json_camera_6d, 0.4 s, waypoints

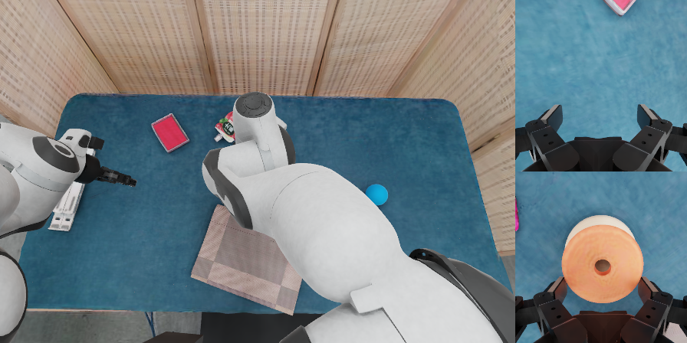R -7 -7 853, 0 36 93, 75 61 -24, 80. L -393 27 850, 36 27 89, 91 13 -40, 85. Camera 873, 0 -37 -93
{"right": {"position": [-0.007, -0.007, 0.853], "rotation": [0.656, -0.703, 0.274, 0.755, 0.611, -0.240], "gripper": 0.080}, "left": {"position": [-0.393, 0.027, 0.850], "rotation": [0.227, -0.953, 0.202, 0.905, 0.130, -0.405], "gripper": 0.085}}

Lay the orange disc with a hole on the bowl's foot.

{"right": {"position": [-0.008, -0.009, 0.850], "rotation": [0.657, -0.703, 0.272, 0.754, 0.611, -0.243], "gripper": 0.040}, "left": {"position": [-0.559, 0.024, 0.854], "rotation": [0.063, -0.931, 0.360, 0.998, 0.055, -0.032], "gripper": 0.085}}
